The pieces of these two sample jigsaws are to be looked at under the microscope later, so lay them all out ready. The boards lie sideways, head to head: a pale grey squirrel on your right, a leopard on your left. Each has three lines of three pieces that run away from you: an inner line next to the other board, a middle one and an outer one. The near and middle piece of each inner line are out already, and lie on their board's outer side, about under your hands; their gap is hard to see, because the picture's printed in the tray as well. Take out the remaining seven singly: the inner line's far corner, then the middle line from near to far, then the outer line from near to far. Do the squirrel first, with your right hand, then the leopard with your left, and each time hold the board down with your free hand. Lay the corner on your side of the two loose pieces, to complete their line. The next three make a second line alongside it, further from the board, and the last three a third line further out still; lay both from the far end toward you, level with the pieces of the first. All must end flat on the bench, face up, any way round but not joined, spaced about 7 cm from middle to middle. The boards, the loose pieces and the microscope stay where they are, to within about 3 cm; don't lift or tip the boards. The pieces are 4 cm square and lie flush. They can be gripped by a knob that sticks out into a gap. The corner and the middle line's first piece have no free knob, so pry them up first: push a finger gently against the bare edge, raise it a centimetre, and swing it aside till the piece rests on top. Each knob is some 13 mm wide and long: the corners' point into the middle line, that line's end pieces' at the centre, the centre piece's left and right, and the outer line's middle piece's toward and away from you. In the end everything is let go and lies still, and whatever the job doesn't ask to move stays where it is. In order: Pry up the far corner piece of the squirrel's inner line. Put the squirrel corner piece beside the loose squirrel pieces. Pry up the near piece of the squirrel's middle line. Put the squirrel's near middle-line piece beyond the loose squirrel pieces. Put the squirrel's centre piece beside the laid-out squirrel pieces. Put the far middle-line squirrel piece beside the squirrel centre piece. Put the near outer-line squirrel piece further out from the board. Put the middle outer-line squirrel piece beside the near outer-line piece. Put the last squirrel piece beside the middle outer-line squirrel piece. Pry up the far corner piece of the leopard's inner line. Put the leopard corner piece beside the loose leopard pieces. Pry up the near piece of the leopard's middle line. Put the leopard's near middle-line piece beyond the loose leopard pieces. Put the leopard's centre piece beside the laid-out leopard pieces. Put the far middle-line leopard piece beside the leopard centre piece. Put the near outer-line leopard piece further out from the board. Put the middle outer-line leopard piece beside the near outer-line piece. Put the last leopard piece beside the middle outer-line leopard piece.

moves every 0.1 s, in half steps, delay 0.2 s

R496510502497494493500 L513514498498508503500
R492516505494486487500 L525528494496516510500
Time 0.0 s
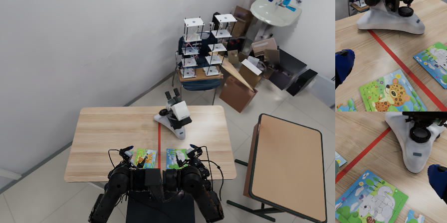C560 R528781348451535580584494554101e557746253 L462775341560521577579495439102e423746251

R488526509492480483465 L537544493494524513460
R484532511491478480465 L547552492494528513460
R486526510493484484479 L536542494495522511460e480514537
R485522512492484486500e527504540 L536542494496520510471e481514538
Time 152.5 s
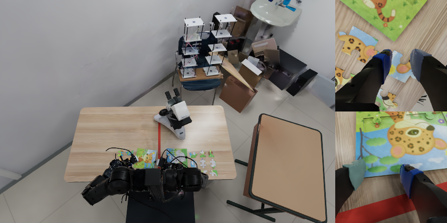C560 R476828333415549522526500597040e549764295 L445822327533593514543499410021e409748277

R552560469490496470500 L533506518501538498500e499506556
R550560468490496470500 L528508520502540501500
R550560468491496473500 L528508520501540503500
R550560468491496473500 L525504513501522498500
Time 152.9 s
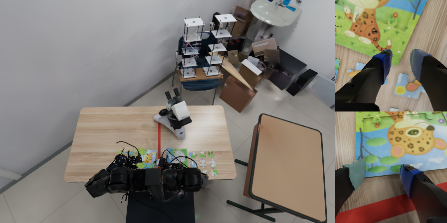C560 R476828333415549522526500597040e549764295 L451822330535593506520499402021e409750285

R552560466490496470500 L519504512501520498500
R552560466490496470500 L515506509499526502500e494486555
R552560469490496470500 L513504513501524503500
R550560468490496470500 L509506512502520501500
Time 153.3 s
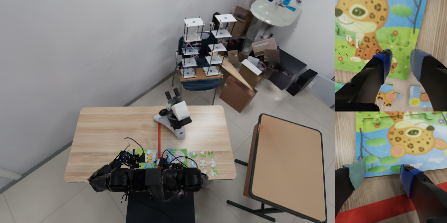C560 R476828333415548522526501597040e549764295 L457824332537593499500499400021e411752292

R550560468490496470500 L509508508502520501500
R550560468490496470500 L509506505499516502500
R552560466490496470500 L505508503500508500500
R550560468490496470500 L501512503
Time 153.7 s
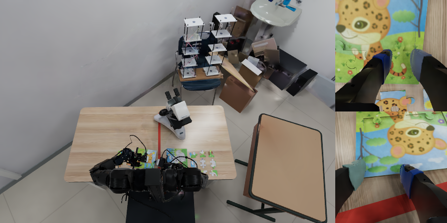C560 R476828333415548522526500597040e549764295 L458825334535593494485500401021e411750300

R550560468490496470500 L498516499e502494515
R552560466490496470500 L501508503e499492516
R550560468490496470500
R552560469490496470500 L500500504
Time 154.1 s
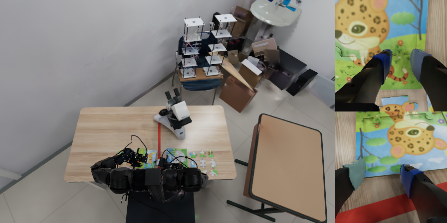C560 R476828333415548522526500597040e549764295 L459827333535593493483499402021e412749303

R552560469490496470500
R550560468490496470500
R552560466490496470500
R550560468490496470500
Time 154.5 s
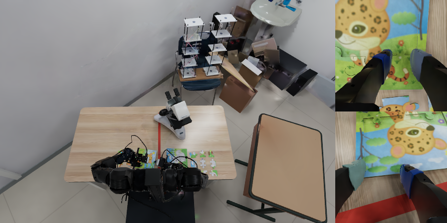C560 R476828333415548522526500597040e549764295 L459827334535593493483499401021e412749304

R550560468490496470500
R550560468490496470500 L498510499500494500500
R550560468490496470500 L496518500500490500500
R550560468490496470500 L496518495499494502500
R550560468490496470500 L501514494
R552560469490496470500 L502508497
R552560469490496470500 L500506496
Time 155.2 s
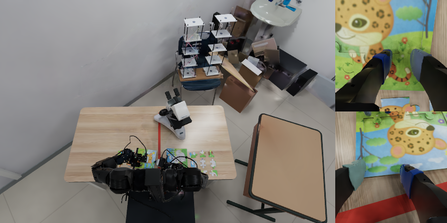C560 R476828333415548522526500597040e549764295 L458830335535593496487500401021e412749304

R552560466490496470500 L498504496499500502486
R550560468490496470500 L498504496499500502486
R550560468490496470500 L498504496499500502493
R552560466490496470500 L497504498
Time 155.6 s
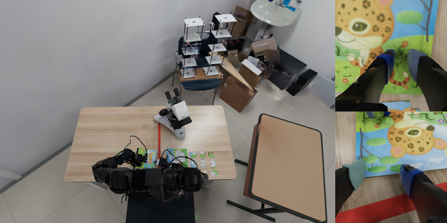C560 R476828333415548522526500597040e549764295 L459830335536593495487500401013e412750304

R550560468490496470500 L499496497
R552560469490496470500 L502490497
R550560468490496470500 L502474497500500500505
R552560466490496470500 L504462498
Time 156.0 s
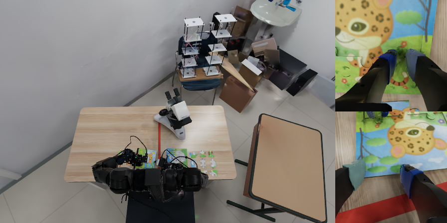C560 R476828333415548522525500597040e549764295 L459830334535594495487500401011e412750304

R553560467490496470500 L503474499
R550560468490496470500 L504488500
R550560468490496470500 L503494499
R553560467490496470500 L503496499
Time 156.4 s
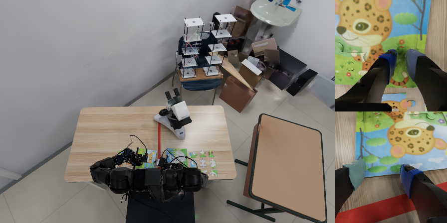C560 R476828333415549522525500597040e549764295 L459826334535594496488500401011e411748303

R552560466490496470500 L503496499
R550560468490496470500
R550560468490496470500
R552560469489496472500
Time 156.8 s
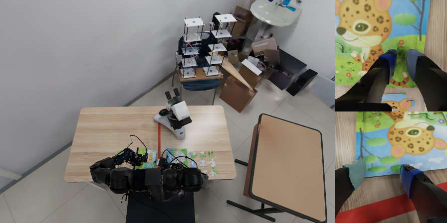C560 R476828333415549522525500597040e549764295 L459825334535594496488500401011e411748303

R550560468489496472500
R550560468492496471500
R552560466492498471500 L490498505500490500500
R552560466490498470500 L482496510500480500500
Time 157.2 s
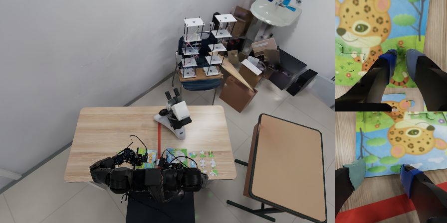C560 R476828333415549522525501597040e549764295 L459825334535593495488500401011e410748302

R552560466490496470500 L466496517500470500500
R550560468489496472500 L461496518500464500500
R550560468489496472500 L451496522501462503500
R550560468490496470500 L450496523501462503500
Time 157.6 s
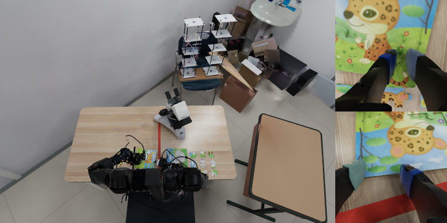C560 R476828333415548522526500597040e549764295 L455824336537593500503499400011e409746301

R550560468490496470500 L448496524502462501500
R550560468490496470500 L446498523500462500500
R552560469490496470500 L446502523499460502500
R550560468490496470500 L448502524501460503500
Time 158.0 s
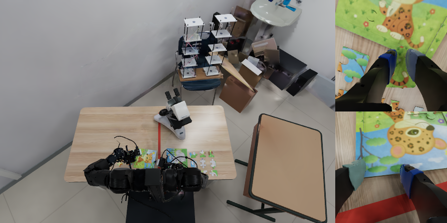C560 R476828333415548522526500597040e549764295 L444822341535593511533499406011e406743298

R550560468490496470500 L449502522501462503500e492488498
R550560468490496470500 L447504521499462502500
R552560466490496470500 L444504522501462503500
R550560468490496470500 L445502527501460503500
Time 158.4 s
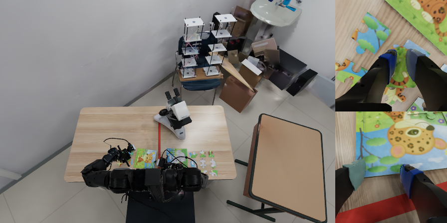C560 R476828333415548522526500597040e549764295 L436823345531593519555498416011e404741297

R550560468490496470500 L444500526501460503500
R552560466490496470500 L446502523499462502500
R550560468490496470500 L445504520499462502500
R550560468490496470500 L444504522501460503500
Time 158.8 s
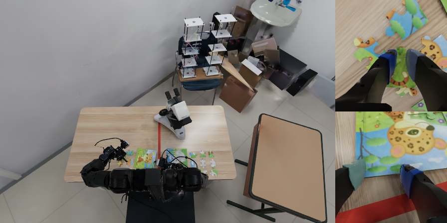C560 R476828333415548522526500597040e549764295 L427822351525593527576498434011e404741296

R550560468490496470500 L446506523501460503500
R550560468490496470500 L450510521499460502500
R550560468490496470500 L451514522499460502500
R550560468490496470500 L450514523499462502500
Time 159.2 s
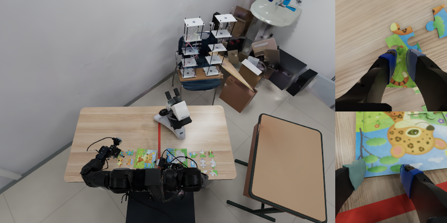C560 R476828333415548522526500597040e549764295 L416823355516593532591499458011e404741297

R552560466490496470500 L468508518500476500500
R550560468490496470500 L473508514502478501500
R550560468490496470500 L473512514502476501500
R550560468490496470500 L472512515500476500500
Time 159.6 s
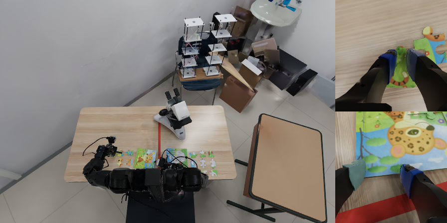C560 R476828333415549522526500597040e549764295 L407825358508594535598499480011e407744299

R550560468490496470500 L484506511500486500500
R550560468490496470500 L488506509502488501500
R552560466490496470500 L489510507500486500500
R550560468490496470500 L486510508499484502500
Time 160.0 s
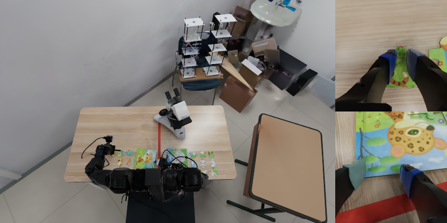C560 R476828333415549522526500597040e549764295 L403827360504594535600499492011e408746301

R550560468490496470500 L488506509501488503500
R552560466489496472500 L495510504500494500500
R550560468490496470500 L499514502
R550560468490496470500 L501512503
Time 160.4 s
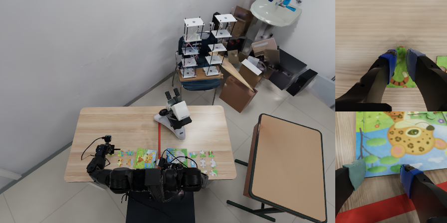C560 R476828333415549522526500597040e549764295 L401828361501594535600500499011e410747302

R550560468489496472500 L501506503
R550560468490496470500 L501502503502500501514
R552560466490496470500 L502502501501500503510
R550560468490496470500 L501502498499500502505
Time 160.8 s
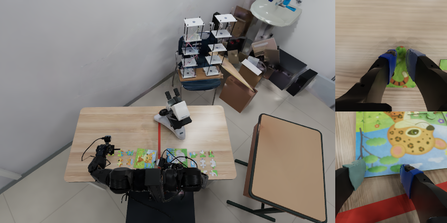C560 R476828333415549522526500597040e549764295 L401830362501593536600499501015e411749303

R550560468490496470500
R552560469490496470500
R550560468490496470500
R550560468490496470500
R550560468490496470500
R550560468490496470500
R550560468490496470500
R550560468490496470500 L502492501
R550560468490496470500 L502484501
R550560468490496470500 L519470493501504498500
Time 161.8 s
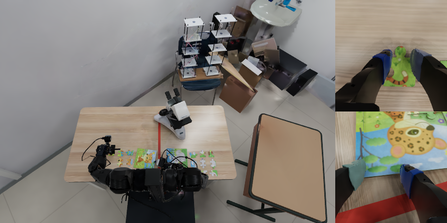C560 R476828333415549522526500597040e549764295 L402830362500593536600499501021e411748302

R550560468490496470500 L531462479
R552560466490496470500 L556468474501506498500
R550560468490496470500 L572478471501508498500
R550560468490496470500 L573484470499508497500
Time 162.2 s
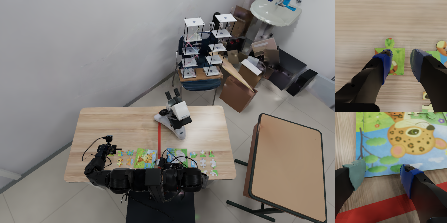C560 R476828333415549522526500597040e549764295 L406824360500593536600500499021e407745298

R550560468490496470500 L570490470499508497500
R552560469490496470500 L567496468498506499500
R550560468490496470500 L569500465498506499500
R550560468490496470500 L548500476
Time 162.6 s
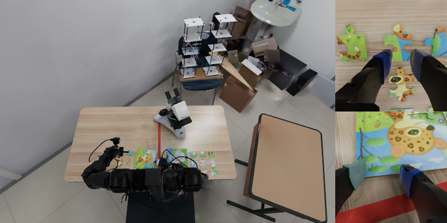C560 R476828333415549522526500597040e549764295 L420821355502593536600500494021e405744294

R550560468490496470500 L548502476498504499500
R552560466490496470500 L556500474500504500500
R552560466490496470500 L575502466499508497500
R550560468489496472500 L551502475499506497500e512520484
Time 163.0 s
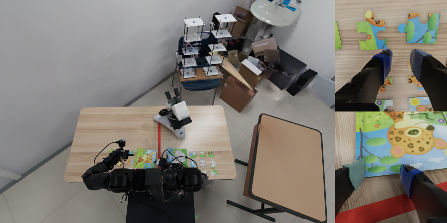C560 R476828333415549522526500597040e549764295 L430821350502593536600501492021e406745292

R550560468489496472500 L550504477499506497500e517524484
R550560468492496471500 L550506477
R550560468492496471500 L556506474499504497500
R550560468490496470500 L542506477
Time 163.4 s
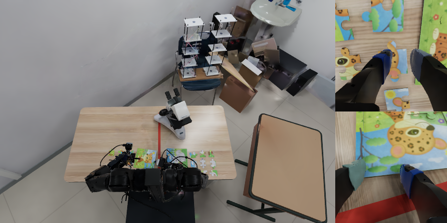C560 R476828333415549522526501597040e549764295 L442822344504593536599500488021e409749290

R552560466490496470500 L532508482498504499500
R550560468490496470500 L527510486e521522485
R550560468490496470500 L522510488e522524480
R550560468490496470500 L517508487498500499500
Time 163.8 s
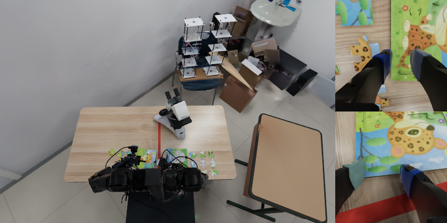C560 R476828333415549522526501597040e549764295 L449823341506593536599500485021e411752290

R552560466490496470500 L512506491
R550560468492496471500 L509506494
R552560469490496470500 L505510496
R552560466490496470500 L498514496e517514480
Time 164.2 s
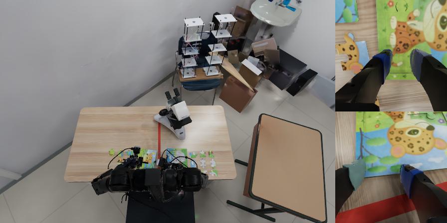C560 R476828333415549522526501597040e549764295 L453824339507593536599499484021e415756287

R550560468492496471500 L498518496e521516478
R550560468490496470500 L499512494
R552560466490496470500 L497506498
R550560468492496471500
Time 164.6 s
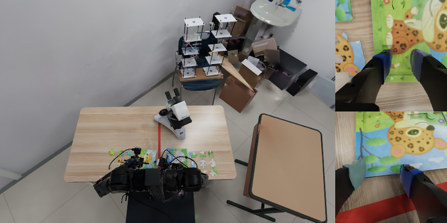C560 R476828333415549522526501597040e549764295 L454827339506593536599500484021e417757285

R550560468490496470500
R552560466490496470500
R550560468490496470500
R550560468490496470500
R550560468492496471500
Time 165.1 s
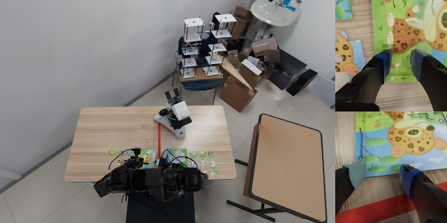C560 R476828333415549522526501597040e549764295 L453827339506593536599500484021e417758285

R550560468492496471500 L500510500
R550560468490496470500 L500518500
R552560466489496472500 L498516499
R550560468492496471500 L498512499
R550560468492496471500 L500506500e516510486
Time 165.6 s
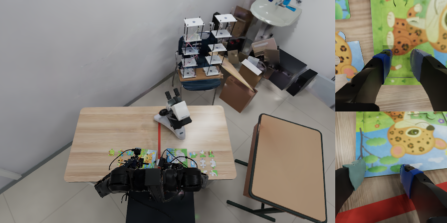C560 R476828333415549522526501597040e549764295 L453829339506593535599500485021e418758285

R550560468490496470500 Le517510484
R552560466489496472500 L500504496498496499487
R550560468490496470500 L500504496498498499487
R550560468490496470500 L498504496497500501493
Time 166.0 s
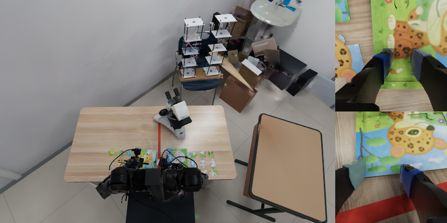C560 R476828333415549522526500597040e549764295 L453830339506593536599500484018e420760283

R552560466490496470500 L498504496
R550560468490496470500 L497496501e508504491
R550560468490496470500 L496488502e509504489
R550560468492496471500 L499474502
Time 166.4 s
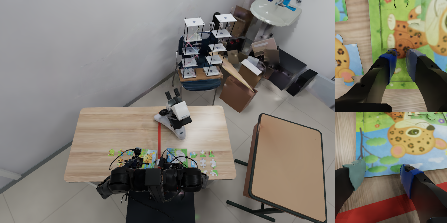C560 R476828333415549522526500597040e549764295 L453830339506593536599499484011e420760283

R550560468490496470500 L502462504
R550560468490496470500 L501472506
R550560468490496470500 L500488504
R550560468492496471500
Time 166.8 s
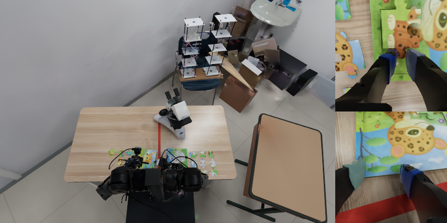C560 R476828333415549522526500597040e549764295 L454826339507594534599499484011e420760281

R550560468490496470500
R550560468490496470500
R552560469490496470500
R550560468490496470500
R550560468492496471500
R550560468490496470500
R550560468490496470500
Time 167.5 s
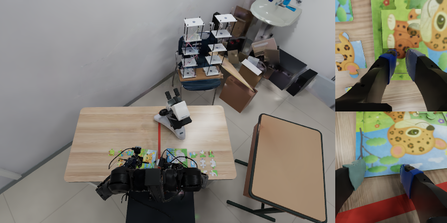C560 R476828333415549522526500597040e549764295 L454825339507594535599499484011e419759281

R550560468492496471500 L480494497500496500500
R550560468490496470500 L461488495
R550560468490496470500 L441488492500494500500
R550560468490496470500 L435490491
R550560468490496470500 L440494491500496500500e482478472
R552560466490496470500 L440498491500494500500e485480474
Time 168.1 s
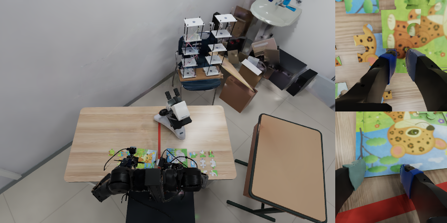C560 R476828333415549522526500597040e549764295 L444823338505594535599499488011e416756279

R550560468491496473500 L436500489501494498500
R550560468490496470500 L427502488
R550560468490496470500 L425502489500494500500
R550560468490496470500 L427502488498494499500
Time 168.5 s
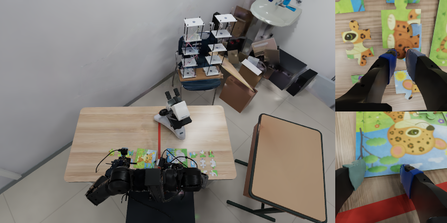C560 R476828333415548522526501597040e549764295 L430822336504593536600499492011e411750274

R550560468490496470500 L428502486498494499500
R550560468490496470500 L429508489500494500500
R550560468490496470500 L435514488499494502500
R550560468490496470500 L444514489
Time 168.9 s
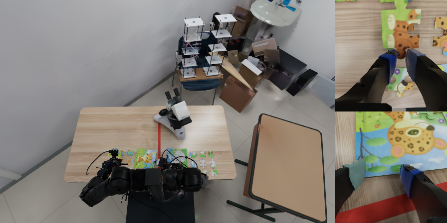C560 R476828333415548522526501597040e549764295 L417822335503593536600499495011e408745273

R550560468490496470500 L462508493500496500500
R550560468490496470500 L470512496
R550560468490496470500 L479516496499498497500
R550560468490496470500 L480516497499496497504
